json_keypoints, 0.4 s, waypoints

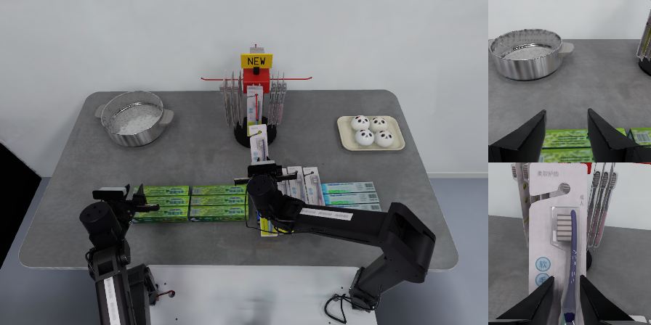R 337 -28 201, 97 6 -24, 7 -100 5, 20. L 236 329 208, 94 0 -35, 1 -100 0, 33. Camera -153 3 918, 56 3 -83, 2 -100 -2
{"right": {"points": [220.2, -34.9, 229.7, 335.0, -7.6, 199.8, 338.0, -47.9, 201.9]}, "left": {"points": [123.8, 328.4, 249.2, 236.6, 302.2, 207.8, 236.3, 355.5, 207.6]}}

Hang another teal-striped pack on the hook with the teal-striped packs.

{"right": {"points": [230.2, -21.3, 228.9, 348.6, -8.6, 211.2, 349.1, -28.6, 211.7]}, "left": {"points": [123.9, 328.5, 248.8, 236.6, 302.0, 207.5, 236.4, 355.9, 207.4]}}
